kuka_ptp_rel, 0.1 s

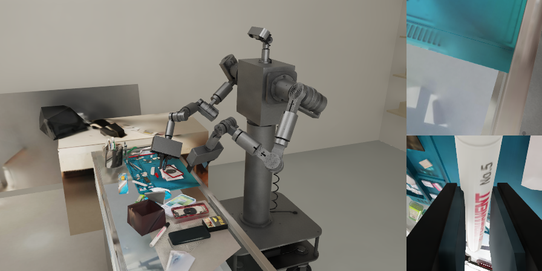R joints 147 -110 38 35 44 -47 -51, 554 0 62, 36 56 -74, -92 11 -37, 10. L joints -119 -74 138 -109 -44 80 14, 430 176 121, 17 -55 -81, -96 -29 0, 82. Camera 946 1675 856, -32 -88 -34, -94 34 0

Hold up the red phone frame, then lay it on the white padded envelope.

R: PTP_REL {A1 0.69, A2 -1.48, A3 0.18, A4 -4.52, A5 1.88, A6 2.27, A7 -2.83}
R: GRIP(0.0)
L: PTP_REL {A1 0.72, A2 1.69, A3 -0.96, A4 -1.30, A5 -1.02, A6 0.02, A7 0.61}
L: GRIP(82.0)
